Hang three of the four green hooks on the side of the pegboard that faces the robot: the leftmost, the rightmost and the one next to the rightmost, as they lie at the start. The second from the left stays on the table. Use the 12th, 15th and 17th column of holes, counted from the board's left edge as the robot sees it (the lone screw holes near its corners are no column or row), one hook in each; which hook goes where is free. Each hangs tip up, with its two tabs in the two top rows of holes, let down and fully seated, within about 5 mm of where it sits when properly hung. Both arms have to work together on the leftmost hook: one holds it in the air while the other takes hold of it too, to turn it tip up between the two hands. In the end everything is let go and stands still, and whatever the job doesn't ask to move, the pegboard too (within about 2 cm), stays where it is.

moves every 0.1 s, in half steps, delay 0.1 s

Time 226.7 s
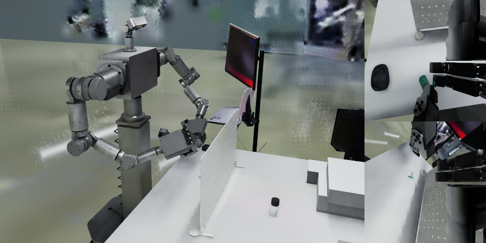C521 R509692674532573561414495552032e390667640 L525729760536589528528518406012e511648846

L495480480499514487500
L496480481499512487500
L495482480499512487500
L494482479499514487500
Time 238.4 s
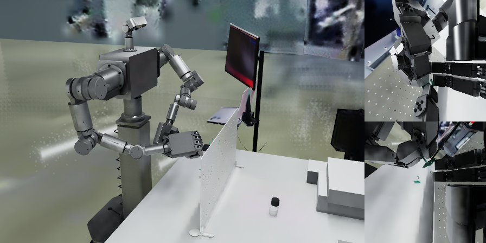C521 R515698686516575564418474552024e395666646 L506702688579501439441525423013e513645791

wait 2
R499500499
hold
R499502499500500500489
R500500500500500500489
hold
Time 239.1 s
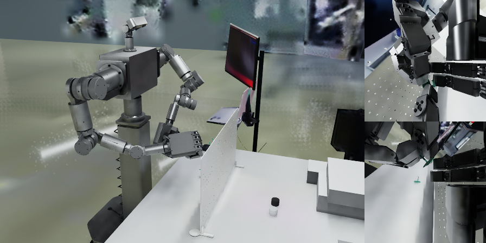C521 R515699686516575564419474552012e395666646 L506702688579501439441525424013e513645791

hold
hold
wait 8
R500500500496500501500 L500498500496500501500
R500498500493500501500 L500498500491500503500
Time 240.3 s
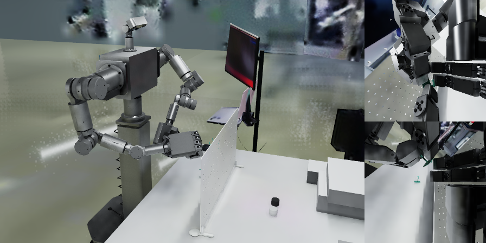C521 R516698685516576563419474552013e395666646 L506701688579500439441524423013e513646792

R499496501490500501500 L499498501490500504500
R499496501489500502500 L501498501489500502500
R501494501487500504500 L501496501487500504500
R501494501484500504500 L500496503487500504500
